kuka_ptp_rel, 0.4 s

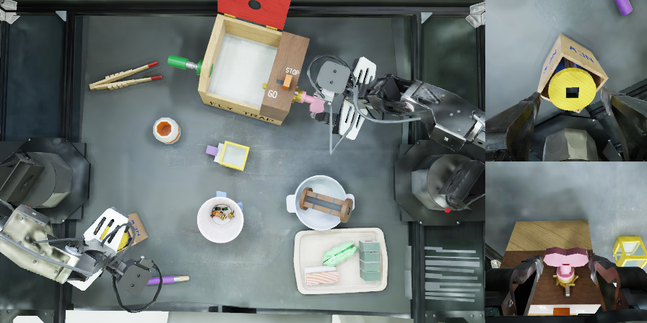R joints -36 -19 43 17 35 -28, 168 -164 142, 16 52 -84, -95 30 0, 53. L joints -31 -18 38 0 71 -2, -123 267 131, 1 1 -100, -86 51 0, 63. Camera -8 -1 910, 6 0 -100, 1 -100 0

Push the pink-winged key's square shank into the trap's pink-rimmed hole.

R: PTP_REL {A1 0.04, A2 -0.04, A3 0.00, A4 -0.05, A5 0.02, A6 0.08}
R: GRIP(40.4)
L: PTP_REL {A1 -0.02, A2 0.55, A3 1.28, A4 0.02, A5 -1.84, A6 -0.03}
L: GRIP(63.8)
